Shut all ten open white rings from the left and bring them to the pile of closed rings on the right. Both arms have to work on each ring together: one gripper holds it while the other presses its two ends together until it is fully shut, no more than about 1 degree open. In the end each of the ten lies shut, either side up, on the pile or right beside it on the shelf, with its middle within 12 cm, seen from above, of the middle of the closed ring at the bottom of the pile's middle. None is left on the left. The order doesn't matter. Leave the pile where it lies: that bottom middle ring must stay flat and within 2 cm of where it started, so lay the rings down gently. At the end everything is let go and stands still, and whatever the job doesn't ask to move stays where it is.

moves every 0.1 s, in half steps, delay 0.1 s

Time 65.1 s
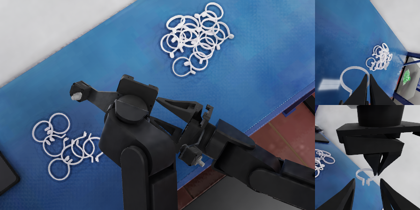C575 R494693301413492548543441569040e610686258 L490692312511575565533436569004e488680214

R497508518e496502525
R496500519e495502531
R490498513
R500508510
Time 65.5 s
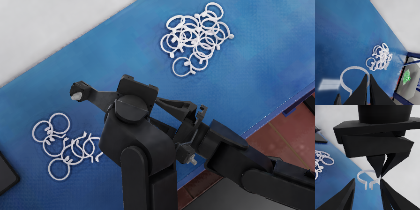C575 R492692303413491549545442568040e607687259 L490692312511575565533436569004e488680214

R507514510
R507510510
R508506509501500498460
R508508509501500498460
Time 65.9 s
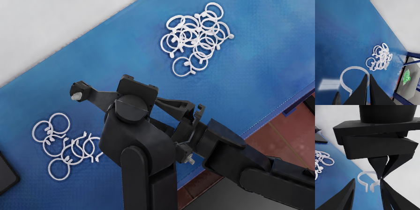C575 R492693304414491550545442568016e607687260 L490692312511575565532436569004e488680214

R508508509501500498475
R508512506500500497495
R509512504
R509512504
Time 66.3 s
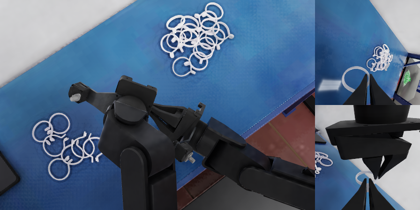C575 R492692304414491550545442568004e607687260 L489692312511575565532436570004e488680214

R508510506
R506508505
R505508504
R503508502
R503508502
R504508501
R503508502
R503508502
R504508501
R503508502
R503508502
R503508502
R503508502
R503508502
R503508502 L500500500500500500517
R503508502 L500500500500500500517
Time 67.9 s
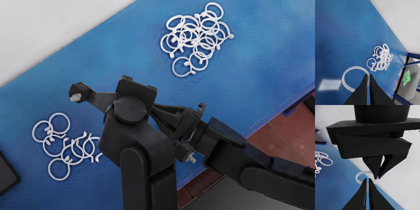C575 R492693304414491550545441568003e607687261 L489692312511575565532436569006e488680214

R505510504 L497496498499500502514
R500492503 L495492494
R499492502e501500516 L490486493
R499496504e501500518 L486484492
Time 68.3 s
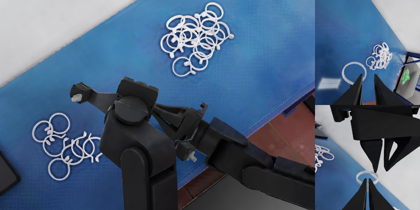C575 R494696306415494552545442568003e609686262 L491691312513575565531435569019e487680214

R510490520 L467496481498502506500
R519472542 L449512467497504508500
R525464563492496501498 L445524464491508516500
R526460576483496500498 L456526465484514518500
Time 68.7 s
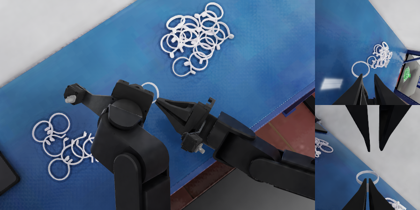C575 R500701313413504549539446574003e614685268 L486691307513577562538438569019e482678211

R515452561490498503498 L471524476485512516500
R510456557490498503498 L469520482487514518500
R508470556480496500498 L471526479484518518500
R511466558487498500498 L465530477484512518500
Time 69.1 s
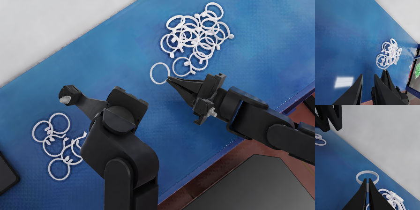C575 R504702322412514546536455582003e619683276 L485693305514582556551445567019e475675209

R514464565489498502498 L462532477484510518500
R510472560480496500498 L469532475481516518500
R509474554488498499498 L466530475482512517500
R511472566488498499498 L459528475483512520500
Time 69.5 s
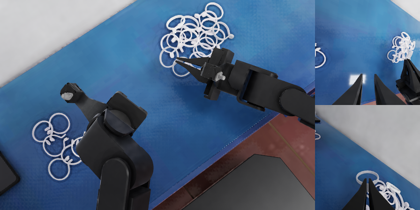C575 R509701335413526541532467589003e622680285 L482696301510587548564457564019e467670208

R510486560477496498498 L465532474482516521500
R510486560487498498498 L465530477484512518500
R515492566488498496498 L463530475484512518500
R513502560476496495498 L465532474483516520500
